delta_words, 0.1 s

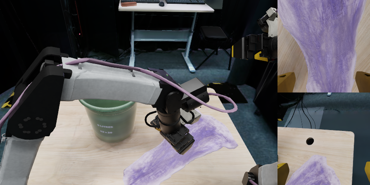R 350 257 514, -30 63 72, 95 20 23, 94. L 118 470 349, 22 96 19, 59 2 -81, 75. Camera 563, 2 63 77, 100 -2 0

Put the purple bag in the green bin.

R right 12 up 9 near 3 cw 4 tipright 2 open 1 L right 23 down 7 away 15 tipaway 1 ccw 1 tipright 3 close 3
